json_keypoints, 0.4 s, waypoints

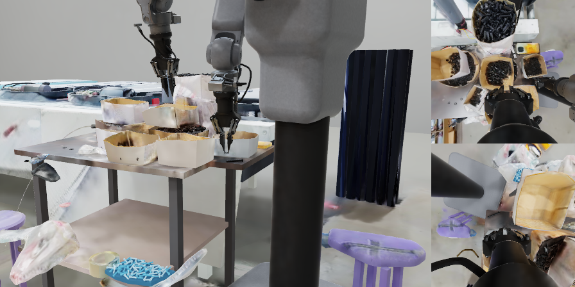R 280 -80 24, 6 -15 -99, 93 37 0, 11. L 468 -26 193, -1 -18 -98, -99 -16 4, 16. Camera -430 880 285, 60 -77 -20, -79 -62 0
{"right": {"points": [272.4, -62.3, 142.8, 265.4, -85.5, 24.3, 294.2, -74.1, 24.4]}, "left": {"points": [469.1, -4.7, 311.5, 449.7, -29.2, 194.2, 485.7, -23.5, 192.8]}}

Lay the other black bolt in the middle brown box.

{"right": {"points": [315.8, -95.5, 221.0, 308.2, -74.0, 102.5, 333.9, -72.8, 103.8]}, "left": {"points": [389.3, 41.5, 295.3, 372.1, -1.6, 183.1, 401.7, 20.1, 176.4]}}
